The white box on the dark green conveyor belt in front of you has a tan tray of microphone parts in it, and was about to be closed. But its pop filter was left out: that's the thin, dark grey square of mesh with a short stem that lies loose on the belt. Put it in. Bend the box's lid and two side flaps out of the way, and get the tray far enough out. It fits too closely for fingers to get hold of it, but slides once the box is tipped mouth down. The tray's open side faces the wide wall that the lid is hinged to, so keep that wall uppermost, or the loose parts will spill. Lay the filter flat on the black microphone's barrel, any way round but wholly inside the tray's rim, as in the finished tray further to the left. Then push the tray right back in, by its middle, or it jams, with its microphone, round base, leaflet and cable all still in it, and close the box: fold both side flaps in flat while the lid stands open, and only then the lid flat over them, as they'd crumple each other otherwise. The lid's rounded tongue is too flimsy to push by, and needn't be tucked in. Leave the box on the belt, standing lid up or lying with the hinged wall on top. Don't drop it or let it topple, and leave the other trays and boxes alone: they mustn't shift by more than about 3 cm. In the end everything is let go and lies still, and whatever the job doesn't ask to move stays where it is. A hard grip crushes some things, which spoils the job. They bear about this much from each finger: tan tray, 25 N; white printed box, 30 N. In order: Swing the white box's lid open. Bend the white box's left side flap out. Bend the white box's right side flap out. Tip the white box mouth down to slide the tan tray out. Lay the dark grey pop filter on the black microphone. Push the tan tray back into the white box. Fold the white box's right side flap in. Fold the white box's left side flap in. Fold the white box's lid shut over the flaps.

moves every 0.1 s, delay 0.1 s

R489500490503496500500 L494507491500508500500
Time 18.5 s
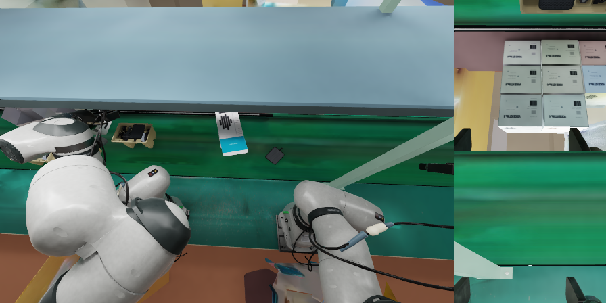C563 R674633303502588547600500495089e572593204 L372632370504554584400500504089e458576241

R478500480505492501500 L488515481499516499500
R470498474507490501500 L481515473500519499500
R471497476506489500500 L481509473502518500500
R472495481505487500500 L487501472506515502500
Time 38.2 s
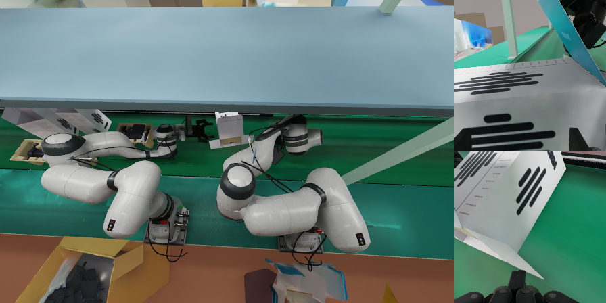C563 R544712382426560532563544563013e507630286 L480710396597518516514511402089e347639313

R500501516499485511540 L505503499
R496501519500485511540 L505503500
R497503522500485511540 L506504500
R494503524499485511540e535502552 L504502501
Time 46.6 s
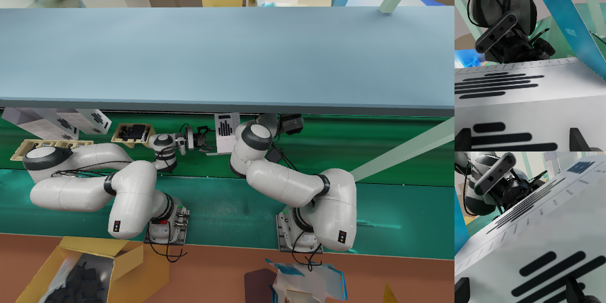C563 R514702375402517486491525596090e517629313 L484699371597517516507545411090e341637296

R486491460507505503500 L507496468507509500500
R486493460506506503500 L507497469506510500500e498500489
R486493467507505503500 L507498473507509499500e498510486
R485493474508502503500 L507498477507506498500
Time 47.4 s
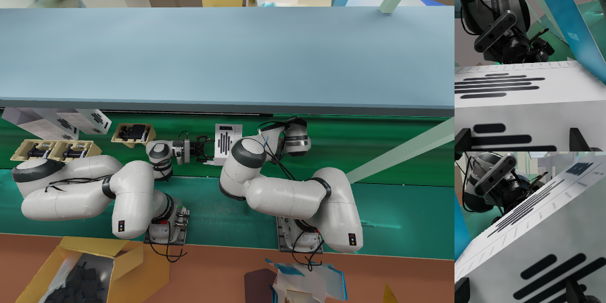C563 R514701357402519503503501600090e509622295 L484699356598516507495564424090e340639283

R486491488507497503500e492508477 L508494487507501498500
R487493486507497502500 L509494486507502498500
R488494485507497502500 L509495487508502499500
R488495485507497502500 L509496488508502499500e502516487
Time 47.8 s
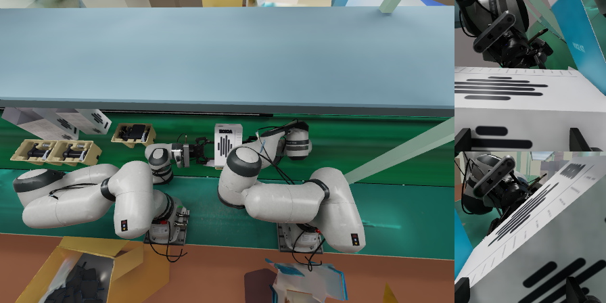C563 R513699354402519505503490599090e507625289 L484698353599515509495573431090e340644275

R487495486507497502500e496502482 L508497487507501499500e503520481
R487495486507497502500e496503480 L508497487507501499500
R487495484507496502500 L508497486507502499500
R488496485507496502500 L508497486507503499500e504513487
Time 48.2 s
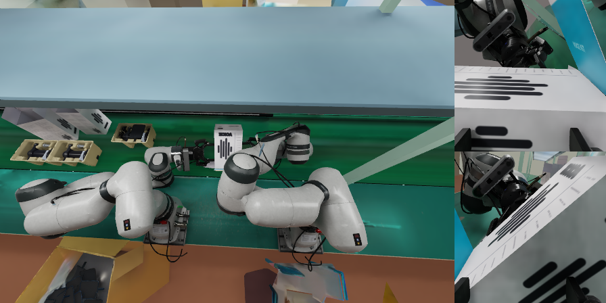C563 R513699352402519507503479598090e506625284 L483698350598514511496580440090e341648268

R488493492504497502500 L509493493504502499500e504518489
R487489498501497503500 L508490500
R487481508500497502500 L508483511
R489477515499497502500 L509477517
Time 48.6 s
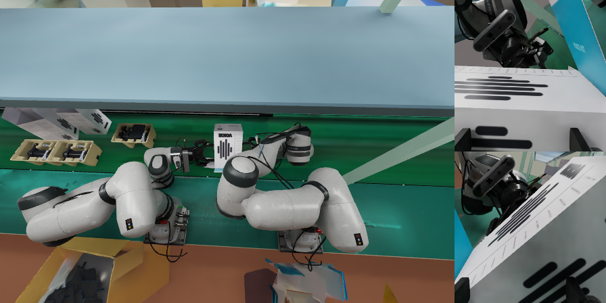C563 R513696353402518508503475597090e506625283 L483695351598513512496582443090e342651265

R489474519499496502500 L510474521e499510524
R489476519499496502500 L510476520e499510524
R489477518499496502500 L510477519
R489477518500497501500 L510476518500503499500
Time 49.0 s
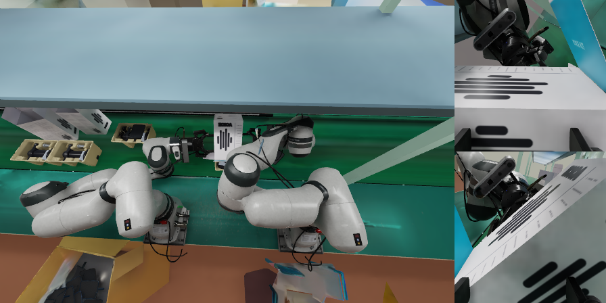C563 R513686363402517507503476597090e507624286 L483686362598513512496582443090e341652272

R490477519500497501500 L511475518500503500500
R489477519499497501500 L511476518e498493532
R489486510499496501500 L510485509e499493523
R489495500499496501500 L510495499
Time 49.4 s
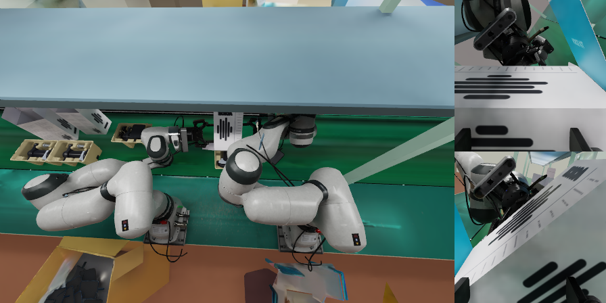C563 R514678372402517508503476597090e508623289 L484677371598513512496582442090e340652278

R488500493500496501500 L509500492
R487499492500497501500 L508500491
R488499493500497501500 L509499493
R488499494500497501500 L509499493
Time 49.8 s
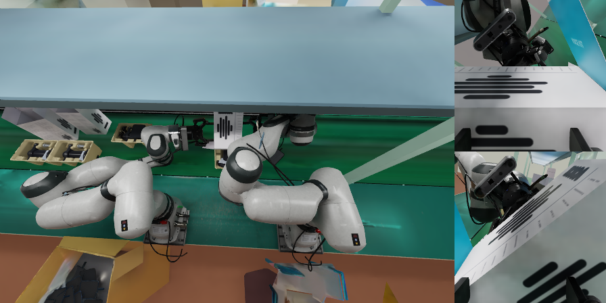C563 R514678372402518507503476597090e508623290 L484678371598513512496582442090e340650280

R488499494500497501500 L509499494
R488499494500497501500 L509499494
R488499494500497501500 L509499494
R488499494499497501500 L509499494
R488499494499497501500 L509499494
R488499494499497501500 L509499494
R488499494500497501500 L509499494
R488499494500497501500 L509499494
R488501502496497501500 L509501501496502499500
R488502509492497501500 L509503508492502499500
R489506520486497502500 L510506519488503499500
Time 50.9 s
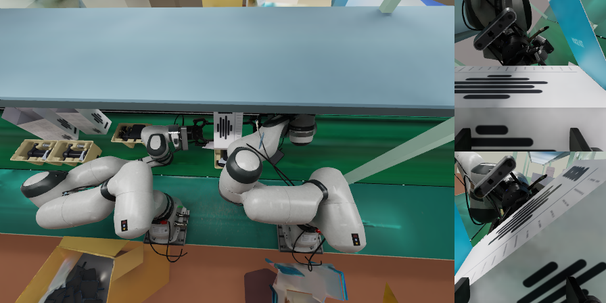C563 R513679374402518507503481598090e509623293 L483679373598513511497578438090e341650283

R490509526483497502500 L511507525484503499500e504491545
R489512528482497502500 L511510527483503499500e505487546
R489514527483497501500 L510511526483502499500
R488515524483497502500 L509513524483502499500
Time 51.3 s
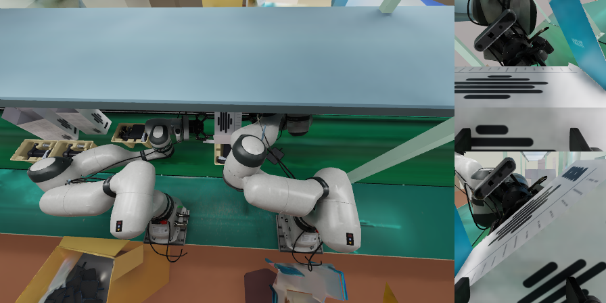C563 R514684386402519502503506600090e513624305 L484684385599515507496561421090e342647296

R487516524483497502500 L508515523483502498500
R488519523483497502500 L509517523483502499500e512492537
R489520522482497501500 L510518522483502499500e513489538
R489522520482498501500 L510520520483502499500
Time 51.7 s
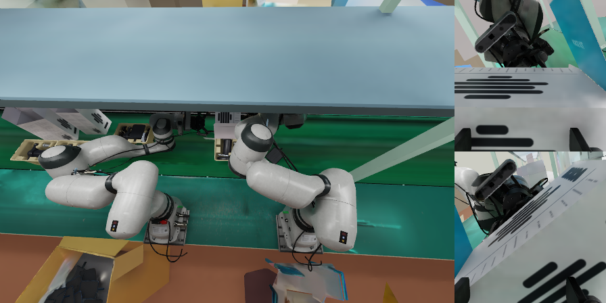C563 R513692397402518497503532595090e519627317 L483692396599516503497538408090e345646308

R489523518483498501500 L510521519483502499500
R488521508486498501500 L509519508485501498500e512499523
R488518498488497501500 L509516499488501499500e509493518
R489514490489498501500 L510512491490501499500
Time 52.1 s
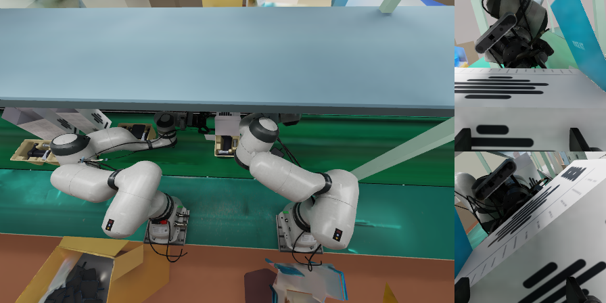C563 R513702402402517493503552586090e525631325 L483701401599515500497517402090e349644317

R488513490490498501500 L509512491491501499500
R489513495492498501500 L510512495492502498500
R489512500493498502500 L510510501493502499500e510497516
R490511503494498502500 L511509503493502499500e512493519
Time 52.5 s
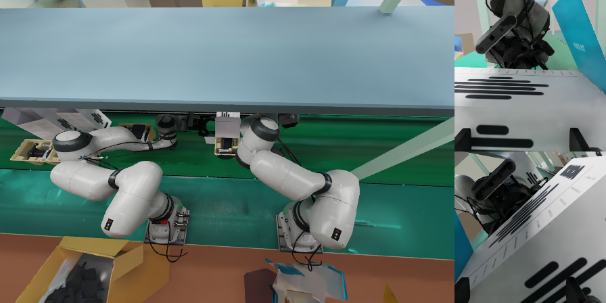C563 R513707401402516491503562579090e526633327 L483706401599514498497506400090e351642320

R489510502495498501500 L510509502494501500500
R488505500497498501500 L509505499
R488502497e500495500 L509503496
R503504495504497502500 L497496495
